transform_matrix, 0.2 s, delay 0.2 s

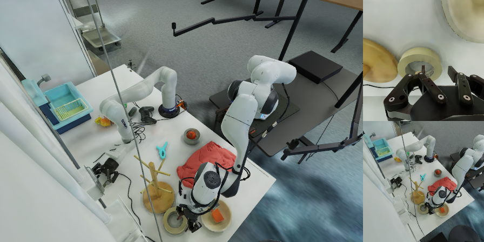R 778 327 40, 37 2 -93, -9 100 -1, 57. Camera 912 525 1049, -35 -55 -76, -85 53 0
matrix: -0.924 -0.094 0.370 0.778 -0.093 0.995 0.021 0.327 -0.370 -0.015 -0.929 0.040; gripper: 0.057

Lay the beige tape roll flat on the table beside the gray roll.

matrix: -0.918 -0.102 0.383 0.794 -0.096 0.995 0.037 0.333 -0.385 -0.003 -0.923 0.022; gripper: 0.058
